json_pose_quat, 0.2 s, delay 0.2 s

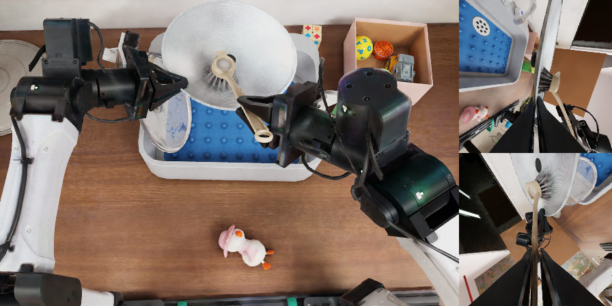R 284 -16 419, 55 77 -34, -60 7 -80, 14. L 376 86 333, 31 -85 -42, 24 -36 90, 3. Camera 31 16 894, 36 -2 -93, -3 -100 1
{"right": {"position": [0.284, -0.016, 0.419], "rotation": [0.574, -0.680, 0.455, -0.017], "gripper": 0.014}, "left": {"position": [0.376, 0.086, 0.333], "rotation": [0.535, 0.821, 0.187, 0.066], "gripper": 0.003}}

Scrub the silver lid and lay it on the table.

{"right": {"position": [0.334, -0.021, 0.389], "rotation": [0.564, -0.675, 0.476, -0.013], "gripper": 0.000}, "left": {"position": [0.376, 0.086, 0.335], "rotation": [0.538, 0.820, 0.184, 0.067], "gripper": 0.000}}
